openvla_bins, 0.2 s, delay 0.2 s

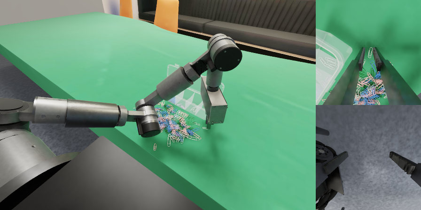R 366 832 488, 10 71 70, 84 31 -44, 92. L 201 76 547, 16 74 65, -6 67 -74, 18. Base. Head 35 42. Camera 447, 0 -74 -67

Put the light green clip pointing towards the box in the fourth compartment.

128 128 128 128 128 128 255 128 133 130 128 142 140 49 128 128 128 128 128
